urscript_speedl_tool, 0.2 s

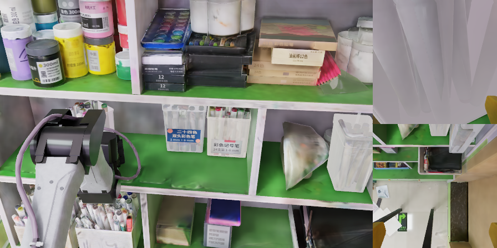R 362 261 451, 6 88 47, 99 -1 -11, 94. L -257 582 858, -41 15 90, 91 2 41, 88. Camera 624, 0 51 86, 100 0 0

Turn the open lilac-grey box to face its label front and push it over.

speedl(in_tool([0.000, 0.000, 0.000, 0.00, 0.00, 0.00]), a=5) # right
rq_move(0) # right
speedl(in_tool([0.010, 0.071, 0.065, 0.66, -0.02, -0.07]), a=5) # left
rq_move(18) # left
